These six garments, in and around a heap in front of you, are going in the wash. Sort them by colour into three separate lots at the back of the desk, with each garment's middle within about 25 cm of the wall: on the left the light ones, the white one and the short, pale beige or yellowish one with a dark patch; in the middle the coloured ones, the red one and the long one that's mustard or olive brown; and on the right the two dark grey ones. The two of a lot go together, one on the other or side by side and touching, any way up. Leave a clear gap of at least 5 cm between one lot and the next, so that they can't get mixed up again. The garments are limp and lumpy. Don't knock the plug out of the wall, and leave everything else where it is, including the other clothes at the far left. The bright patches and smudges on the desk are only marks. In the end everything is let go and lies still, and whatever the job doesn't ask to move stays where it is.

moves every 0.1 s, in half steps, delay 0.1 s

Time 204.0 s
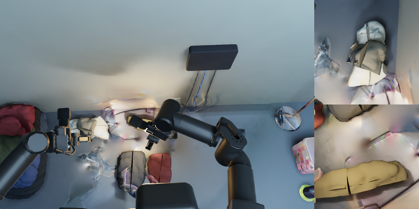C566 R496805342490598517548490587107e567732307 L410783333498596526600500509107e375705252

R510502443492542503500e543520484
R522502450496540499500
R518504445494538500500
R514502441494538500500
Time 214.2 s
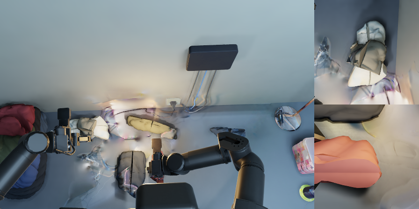C566 R501829307497600504600502505045e580735304 L410783333498596526600500509107e375705252

R517494499498502496460
R516480500498502496460
R510470501
R504468501501500498463e513492500
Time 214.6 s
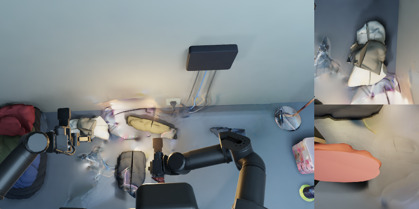C566 R502825306499600503600501504027e581734304 L410783333498596526600500509107e375705252

R502450501500500500474
R497432503502500501474
R498414506502500501474
R497404503
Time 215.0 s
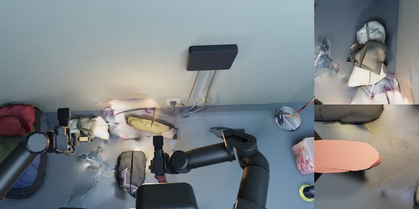C566 R503811306500600503600500504026e584729305 L410783333498596526600500509107e375705252

R496420505502500501476
R496442505502500501476
R497472503502500501476e500468513
R499490504e497474510
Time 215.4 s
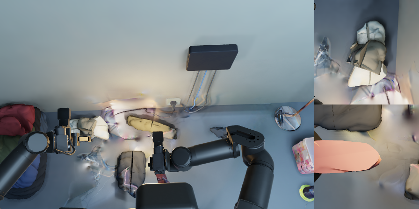C566 R502801306499600503600501504025e586725307 L410783333498596526600500509107e375705252

R503498503
hold
hold
hold
